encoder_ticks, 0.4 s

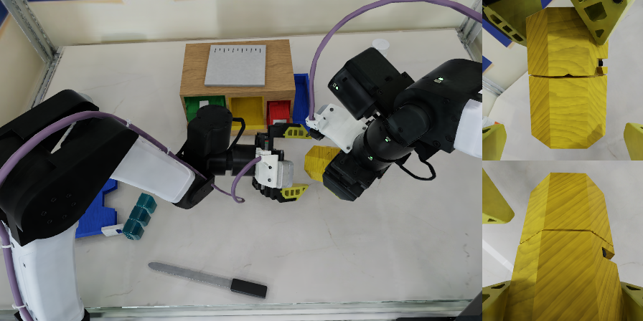R joints 36 81 63 -56 6 -13, 251 -148 129, 28 8 -96, 73 -67 16, 64. L joints -38 116 47 55 49 52, 285 -79 100, 4 -98 -18, -77 8 -64, 82. Camera -41 14 619, 54 4 -84, -1 -100 -5
2456,2967,2761,1411,2116,1899,64,1618,3372,2581,2671,2601,2645,82

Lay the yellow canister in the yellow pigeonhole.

2607,3140,2910,1334,2313,2187,23,1655,3311,2525,2632,2599,2655,83
